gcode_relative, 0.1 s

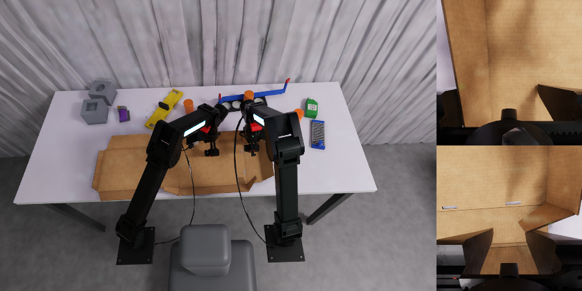R 385 -169 52, -1 -1 -100, 100 -3 -1, 44. L 409 -7 16, 2 0 -100, -100 -4 -2, 84. Camera -159 -43 1004, 50 1 -87, -1 -100 -2

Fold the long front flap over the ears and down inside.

T1 G91 G1 X0.4 Y-4.6 Z21.6 A0.1 B-0.3 C-2.5 S49.1
